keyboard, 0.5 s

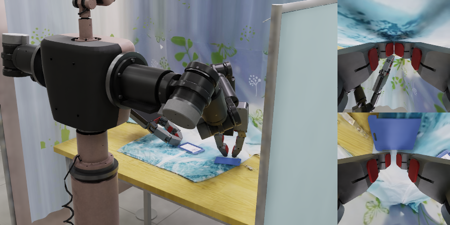R 256 733 1597, 11 94 33, -95 1 30, 23. L 53 733 1717, 76 50 -41, 47 1 88, 3. Camera 752, 0 33 95, 100 0 0

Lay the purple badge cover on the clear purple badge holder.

R> a1 f2 z4 L> x1
